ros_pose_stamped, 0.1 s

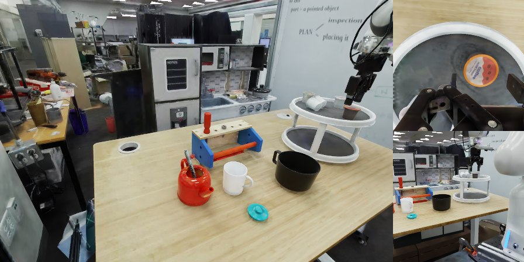R 544 -213 239, 1 0 -100, -1 100 0, 71. Camera 257 631 454, 76 -46 -46, -50 -86 2
pose: {position: {x: 0.5439, y: -0.2130, z: 0.2390}, orientation: {x: -0.003, y: 1.000, z: 0.000, w: 0.005}}
gripper: {position: 0.0706}

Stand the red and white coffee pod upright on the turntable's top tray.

pose: {position: {x: 0.5393, y: -0.2121, z: 0.2926}, orientation: {x: -0.003, y: 1.000, z: 0.001, w: -0.003}}
gripper: {position: 0.0703}
